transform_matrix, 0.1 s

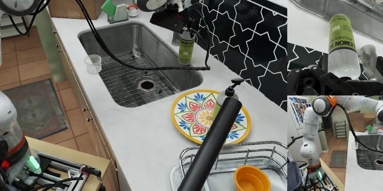R 458 614 422, 14 46 -87, -94 34 2, 88. Camera 592 -307 884, -24 71 -67, 95 32 0
matrix: -0.306 -0.941 0.143 0.458 -0.819 0.337 0.464 0.614 -0.485 0.024 -0.874 0.422; gripper: 0.088

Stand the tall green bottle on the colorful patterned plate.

matrix: -0.291 -0.942 0.165 0.476 -0.814 0.334 0.474 0.638 -0.502 0.004 -0.865 0.408
